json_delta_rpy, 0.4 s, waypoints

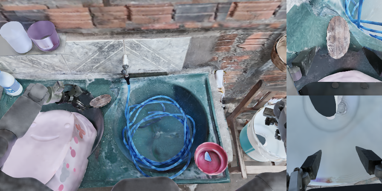R 393 -768 -81, -12 -39 -91, 85 -51 11, 69. L 583 291 50, 24 -61 -76, -91 -41 4, 88. Camera 56 -2 1124, 45 0 -89, -3 -100 -2

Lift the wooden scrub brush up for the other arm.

{"right": {"position": {"x": 6.0, "y": 20.7, "z": 66.8}, "rotation": {"roll": 0.6, "pitch": -0.2, "yaw": 0.1}, "grip": 0.80}, "left": {"position": {"x": 13.8, "y": -33.4, "z": -40.2}, "rotation": {"roll": 0.3, "pitch": -2.9, "yaw": -0.4}, "grip": 1.00}}
